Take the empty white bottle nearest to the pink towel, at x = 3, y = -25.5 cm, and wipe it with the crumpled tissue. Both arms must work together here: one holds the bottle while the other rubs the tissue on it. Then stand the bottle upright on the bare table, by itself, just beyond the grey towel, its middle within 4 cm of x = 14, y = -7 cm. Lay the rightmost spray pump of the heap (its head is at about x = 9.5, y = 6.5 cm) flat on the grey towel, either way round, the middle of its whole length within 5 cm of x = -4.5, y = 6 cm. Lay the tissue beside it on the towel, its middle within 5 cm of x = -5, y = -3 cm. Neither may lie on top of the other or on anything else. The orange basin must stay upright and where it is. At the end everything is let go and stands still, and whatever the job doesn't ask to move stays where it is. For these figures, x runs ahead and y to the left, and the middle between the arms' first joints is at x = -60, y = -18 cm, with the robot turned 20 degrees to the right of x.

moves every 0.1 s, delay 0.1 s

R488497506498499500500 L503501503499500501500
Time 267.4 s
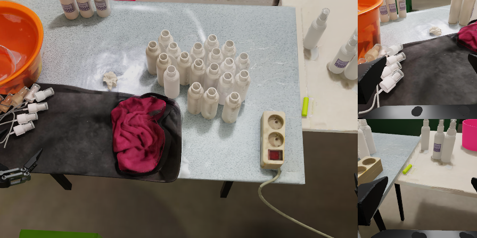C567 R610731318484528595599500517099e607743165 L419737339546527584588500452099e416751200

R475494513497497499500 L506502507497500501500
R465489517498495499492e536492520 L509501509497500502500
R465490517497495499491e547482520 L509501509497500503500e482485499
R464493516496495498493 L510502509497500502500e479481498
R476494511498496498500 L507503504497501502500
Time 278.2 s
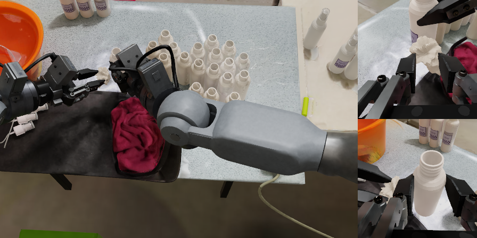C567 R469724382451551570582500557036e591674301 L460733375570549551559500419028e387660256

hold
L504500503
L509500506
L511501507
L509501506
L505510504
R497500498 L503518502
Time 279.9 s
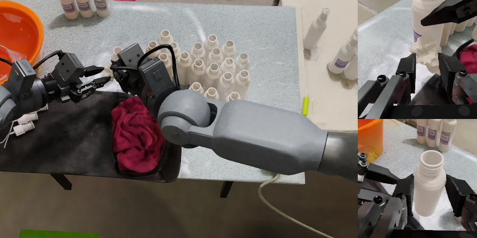C567 R470725382451552571582500557037e591674301 L463737378570548552559501420028e388660260

R497499499 L503505497
R497499499 L503485497
R498499499 L504473498
L505472499
L505491499
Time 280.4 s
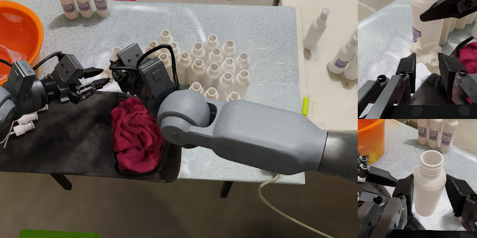C567 R469724382451551570582500557037e591674301 L463736378570550552560500420028e388661260

L505509499
L505521498
R498500499 L504524498
R498499499 L503505497
R498499499 L503486497e497502493
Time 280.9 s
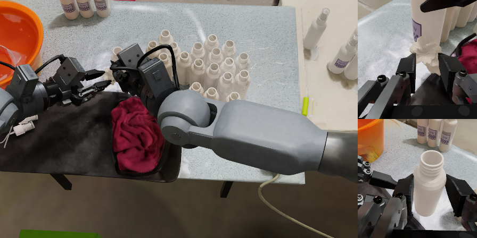C567 R470725382451551570582500557037e591674301 L463740378570549552559501420028e388661261

L504474498
L505471500
L505481500
L506490500
L506496499
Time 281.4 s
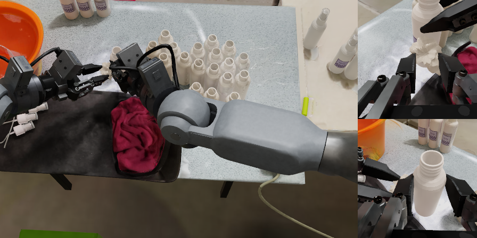C567 R469724382451551570582500557037e591674301 L463733378570550552559501420028e387661257

L506496499
L500500500500500500490
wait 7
R492502504500495500490 L495500489498499502490
R483503509499490500490 L488500478497497505490
R483503515500490500490 L490502469495496506490
R486501519501491499490 L492506466494496506490
R491503520501493499490e488507503 L491507469495496506490
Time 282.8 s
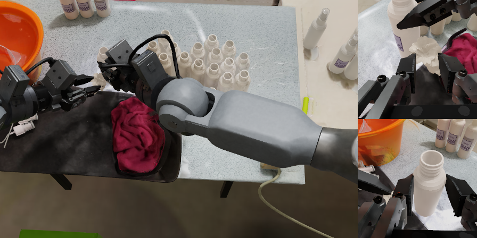C567 R461725383440552561572502569037e588675301 L457734369563558552564501423028e383665248

R492504520501493499490e488509503 L494514471494496507490
R491506519500493500490 L498519471493496508490
R492506518500494500490 L499521472493496507490
R497513517 L499521473493495507490
R500520515 L498522472492495508490e499504492
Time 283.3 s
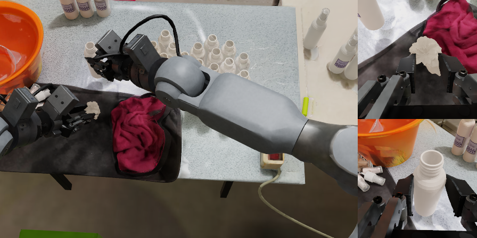C567 R453728388431552551561502580037e581678303 L453743355550571549570500429028e379677237

R500522511 L499521472492496508490
R502519509e495519500 L497524477494496507490
R503516509e499527499 L497529480495497506490
R503512507 L499526486496499503490e503480506
R503507506 L500520494e504477508
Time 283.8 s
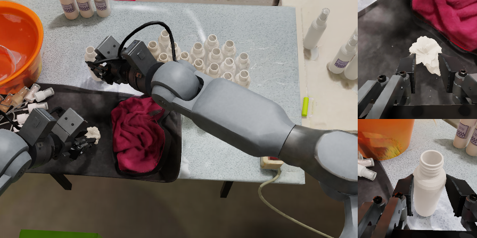C567 R451738390432552551561500580037e577686303 L452755344539581545575501434028e379674236

R504504506 L498515498
R505504506 L498511499
R505502505501501500521 L498505501500499501527e504486505
R505502505501501499521 L498502501500499501527e504485504
R505502505500501499519 L497502499500500501523
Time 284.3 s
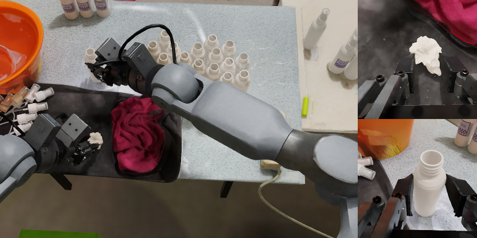C567 R451740390432552552561501580044e577691302 L452759343538581544575501434039e381667238

R505500505500501500507 L499503498499500500508
R505498506e501494501
R505499506e501492501
R507499507 L498501500
R506500506 L498501500
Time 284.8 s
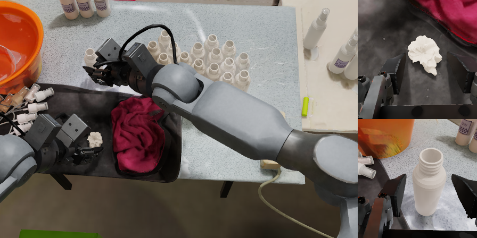C567 R451741390431552551560502580057e578691302 L452760343538582544575501434054e381665239

R512495500 L495489496
R519489495 L492477492
R526483490 L487470497501501503500e513454491
R527478486 L482471502501501506500e518446497
R522482488 L483479504500501506500
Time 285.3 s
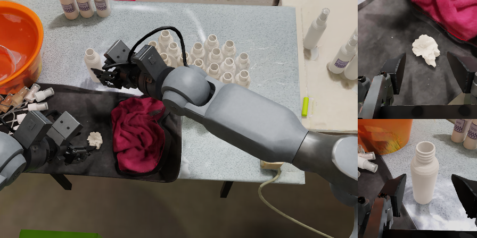C567 R458737387432552551561501579057e586690301 L448751341536583543574502433054e384655236

R523482488501503500500 L482490513499501508493
R528482488501505499500 L476497523499502513493e522466527
R527482490501504500500e526484493 L478499523500502512494e527460529
R525481490501504500500e525482492 L478500523500502512493
R531482491501505499500 L475502525499502513494
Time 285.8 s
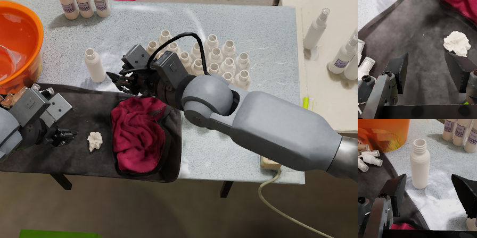C567 R469729380434552554564502576057e599685298 L439746349523588542570515431047e394638244

R528485491501504499500 L477500525500501512500e530473530
R527482491501505500500 L477500525500501512493e535472531
R527482490501505500500 L475500524499502514494
R527482492501504500500e522482489 L477500523499502512500
R517489497e512481493 L486499515500501507500
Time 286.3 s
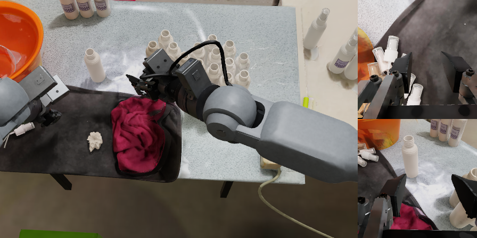C567 R481722374438552559570502572057e611681294 L428746361505592540563528428038e408627258

R516491499502503499500 L488500512500500506494e522489515
R517494498501504499500 L488500511500500506494e526487516
R516492498501503499500 L487500512500501506500
R513491500e508486494 L488501509500500505500
R512492501501502500500e506485495 L492500508500500504500
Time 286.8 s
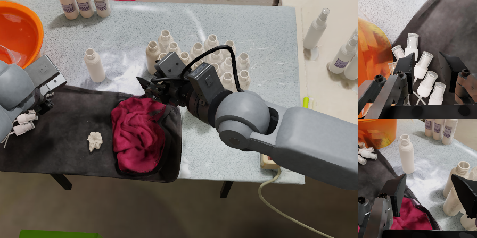C567 R487718370440552561572501570057e616676291 L422746367496592540559534427032e417623266

R512494502501503499500 L493499507500501504500e515494509
R511497501 L493500506500501503500e517494509
R510495502 L493500505500500503500
R511495502501503500500 L493501504499500503500
R510495502 L494500504500500503500
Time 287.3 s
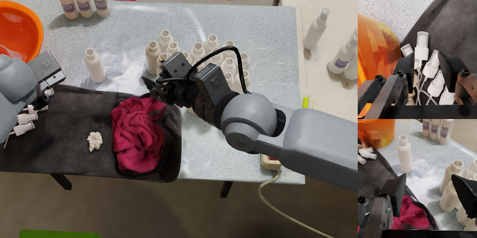C567 R491716369441552562573501568057e618672289 L419746370492592540556537426032e422621269

R506496503e502490497 L496500503
R505496505e500490498 L498500501e505498503
R505498505 Le505498502
R505499504 L498500500
R505499504 L498501500
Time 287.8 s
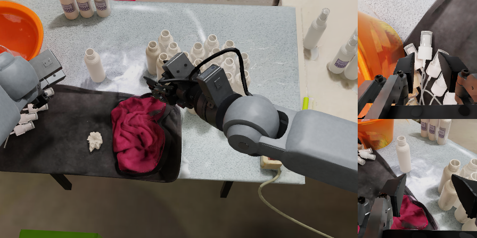C567 R491716369442552563574501568057e619670288 L419746371490591540555538426032e424621271

R505499504
R505499505
R505499505
R504499504
R503498504
R503498504
R503499503
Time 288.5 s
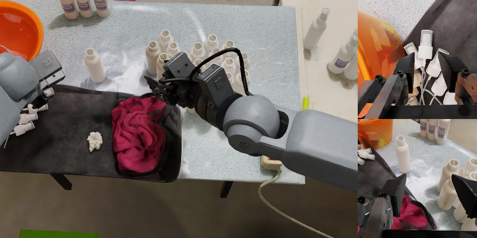C567 R492716369442552563574501567057e619670288 L418746371490591540555538426032e424621271

R503499502
R502499502
R502499502
R502499502
R502499502
R501499502
R501500502
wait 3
L498508503499499500500
L496517506
L496522507500498500500
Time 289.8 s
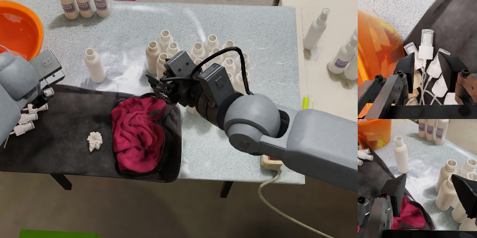C567 R492715370443552563574500567057e619670288 L418748371489591539556538426032e424622272

L496522506500497500500
L496517504
L495512503
L496508503
L498506502
